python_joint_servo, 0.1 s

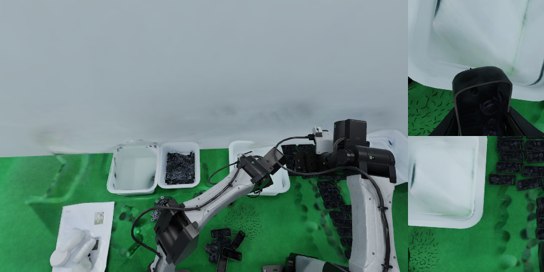R joints -13 76 99 -84 -6 -10, 274 -273 307, 49 1 -87, -1 -100 -1, 98. L joints -55 109 104 -62 -10 -67, 282 -120 179, 36 -21 -91, 18 -94 29, 33. Camera -55 77 884, 62 -2 -78, -4 -100 -1
right.servo_j([-0.222, 1.329, 1.720, -1.459, -0.109, -0.179])
right.gripper.move(0.098)
left.servo_j([-0.961, 1.907, 1.816, -1.084, -0.170, -1.163])
left.gripper.move(0.033)

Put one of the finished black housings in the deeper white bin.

left.servo_j([-0.858, 2.107, 2.002, -0.953, -0.032, -1.290])
left.gripper.move(0.000)
